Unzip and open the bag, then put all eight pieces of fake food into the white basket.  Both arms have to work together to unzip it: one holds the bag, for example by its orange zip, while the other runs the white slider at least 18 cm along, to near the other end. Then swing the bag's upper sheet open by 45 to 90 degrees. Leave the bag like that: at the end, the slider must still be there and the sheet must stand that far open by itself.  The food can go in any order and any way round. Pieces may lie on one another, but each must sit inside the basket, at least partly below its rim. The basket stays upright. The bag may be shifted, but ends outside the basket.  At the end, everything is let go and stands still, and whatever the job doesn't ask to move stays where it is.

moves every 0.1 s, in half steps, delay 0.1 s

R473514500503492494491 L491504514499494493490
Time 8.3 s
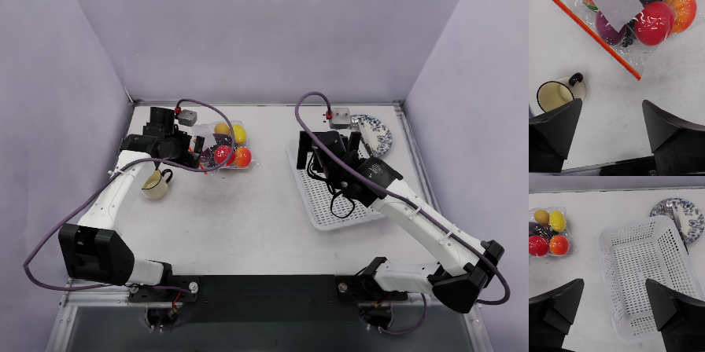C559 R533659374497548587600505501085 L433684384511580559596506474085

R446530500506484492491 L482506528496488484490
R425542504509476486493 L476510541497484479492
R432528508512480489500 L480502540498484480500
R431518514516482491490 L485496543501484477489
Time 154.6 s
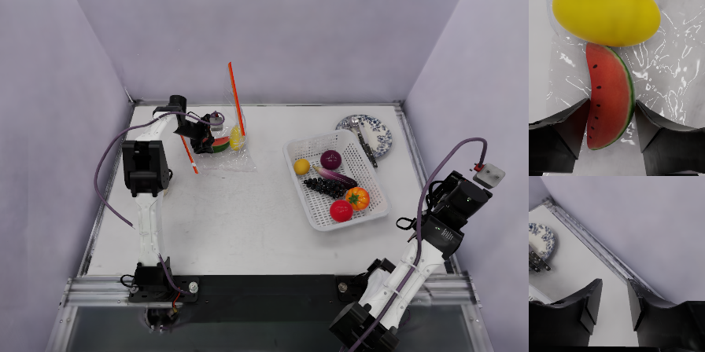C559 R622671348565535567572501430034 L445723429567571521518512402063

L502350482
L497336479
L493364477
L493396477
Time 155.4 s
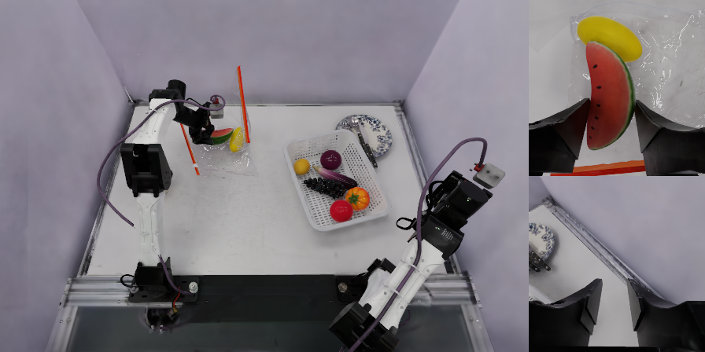C559 R622671348565535567572501430034 L447708427567572517517508402063

L492436494511498500490
L493444498511498500490
L494462503508500500490
L496488501
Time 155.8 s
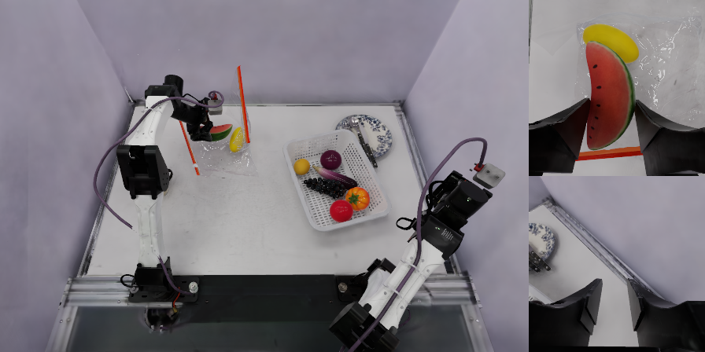C559 R622671348565535567572501430034 L447698426567571522517513402063

L497512503
L497524500
L499524501
L497522503
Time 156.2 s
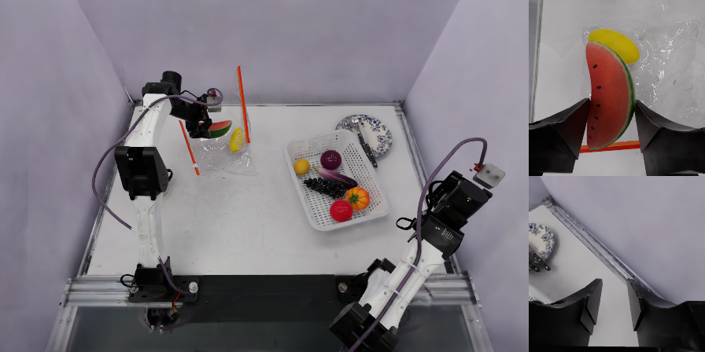C559 R622671348565535567572501430034 L447697426567571522517514402063

L497522503
L499522501
L499520501
L499512501
L499506501
hold
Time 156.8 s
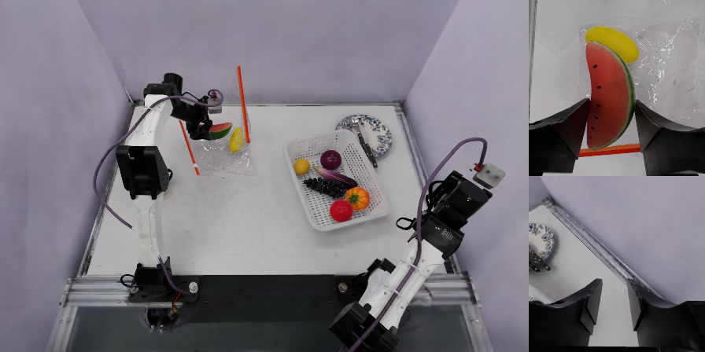C559 R622671348565535567572501430034 L447699426567572520517512402063

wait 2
L498498472500502506490
L498494442498506510490
L498486415498510515490
L501448442509508513490
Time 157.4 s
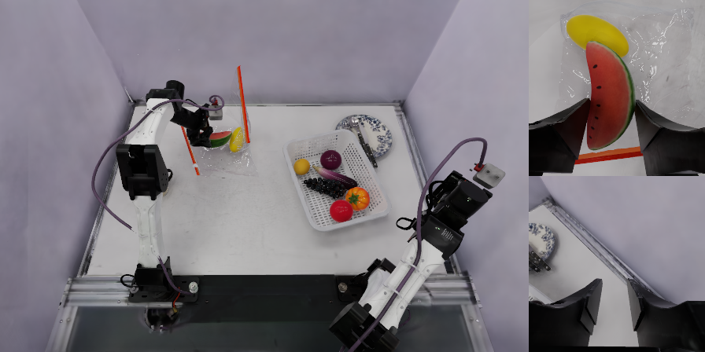C559 R622671348565535567572501430034 L446708418564576512516502401063

L504424445516512512490
L507430437515514513490
L508454411506516516490
L510464428504512513490
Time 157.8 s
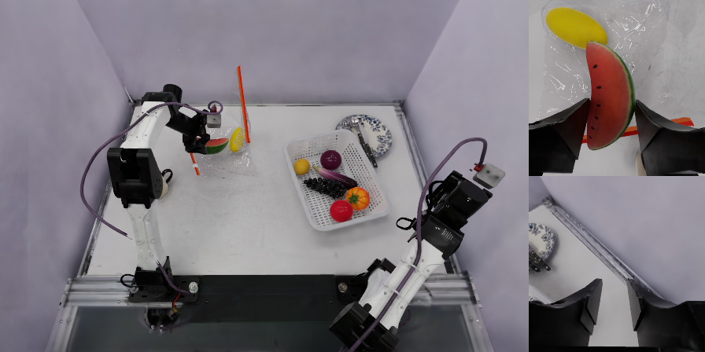C559 R622671348565535567572501430034 L445702409560579511511506401063

L509462427504512513490
L508462422502512514490
L509466403499514517490
L509462424501512513490
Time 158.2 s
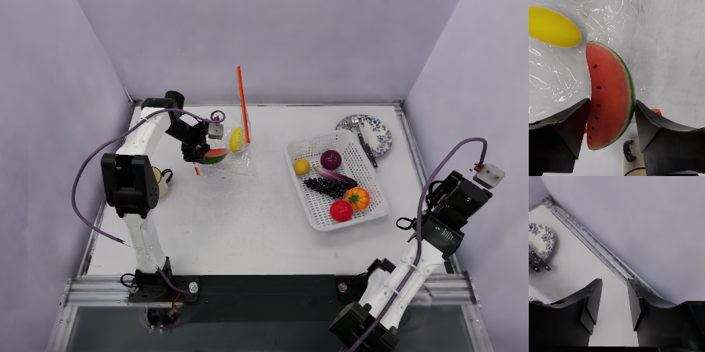C559 R622671348565535567572501430034 L445701398556583507505505400063

L516460423501512513490
L519466420501510513490
L524474402497510514490
L522472423500508511490
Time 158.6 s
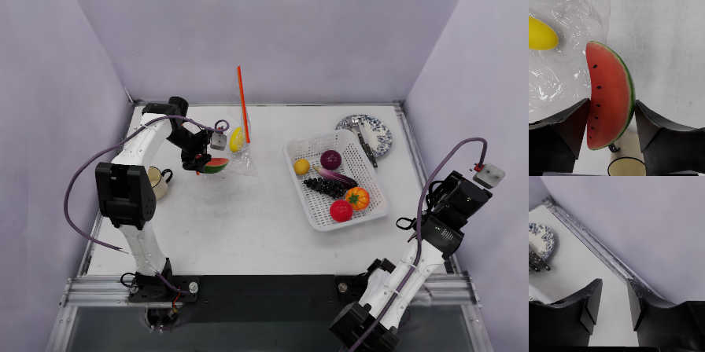C559 R622671348565535567572501430034 L448699387551586502499503400063

L534466434502504509490
L542470437502498509490
L557478426501498507490
L575472437507494505490
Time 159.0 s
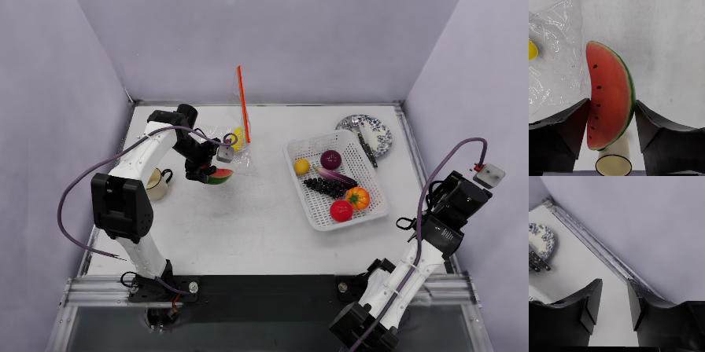C559 R622671348565535567572501430034 L454697376547588498494501400063

L583466454513490502490
L588466471516484499490
L561474487513484499490
L562476497513482496490
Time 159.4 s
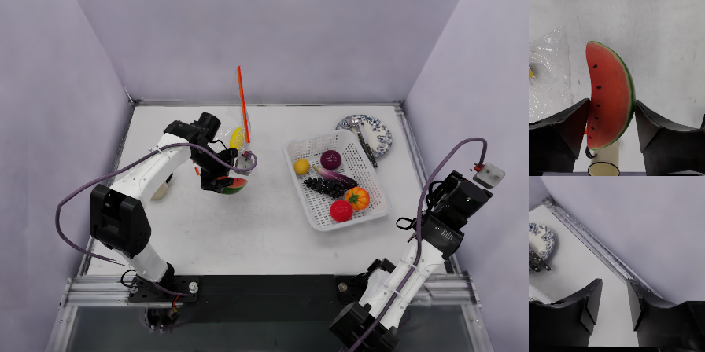C559 R622671348565535567572501430034 L467695369545589501493505400063

L568474503514480495490
L585470504519480494490
L572472502516486494490
L575470510519484491490
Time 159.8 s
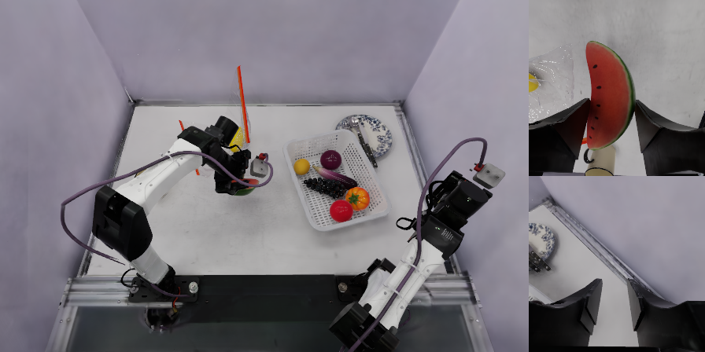C559 R622671348565535567572501430034 L477694367545589506496509400063

L576468520520482490490
L592464527525480488490
L580466522520486490490
L584466529520484487490
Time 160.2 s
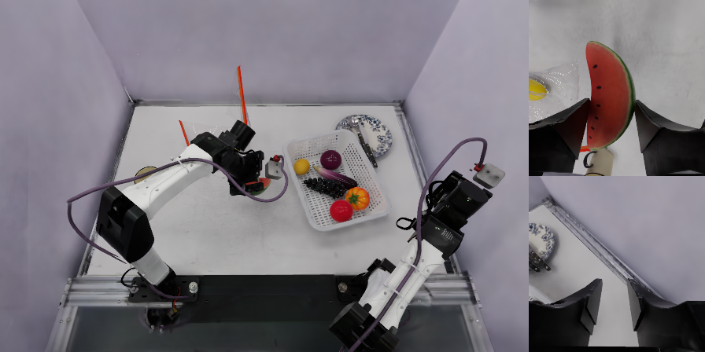C559 R622671348565535567572501430034 L485693367546588513501514401063

L583468535520482487490
L599464537525482486490
L584466529522486485490
L588466528522484483490
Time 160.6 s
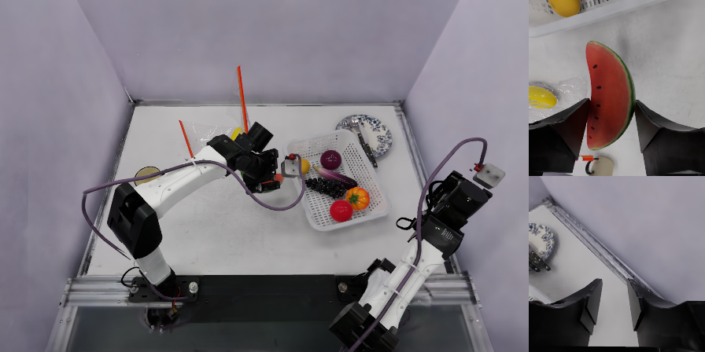C559 R622671348565535567572501430034 L498693369547586521505521402063

L588464534523482481490
L603460539526480479490
L588462531522484480490
L592464527522482477490
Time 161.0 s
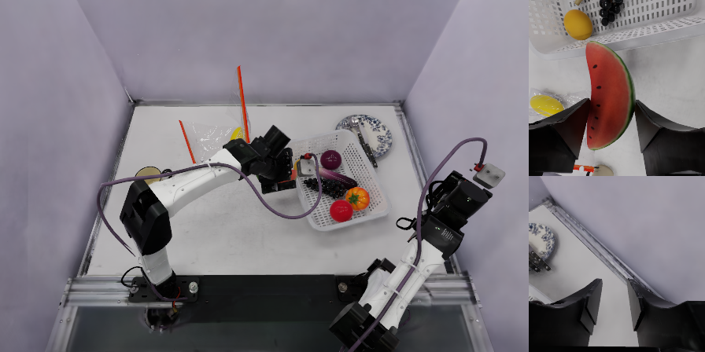C559 R622671348565535567572501430034 L509693372548583529510527404063

L592462530522480474490
L607460534527478470490
L589462529522482474490
L592468524521480470490
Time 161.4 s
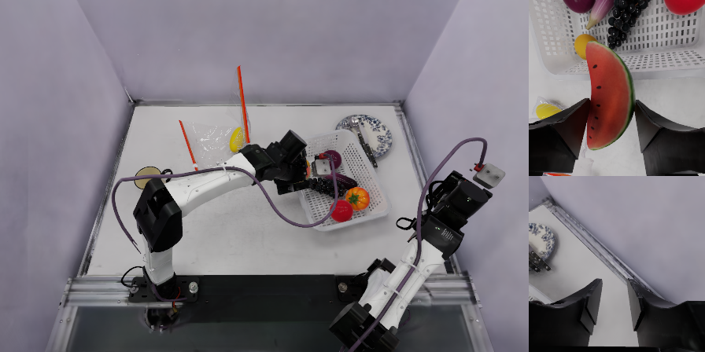C559 R622671348565535567572501430034 L520694373551578536516533407063

L595468527523478466490
L612472528523474460490
L592468524521480464490
L591480522519480464490
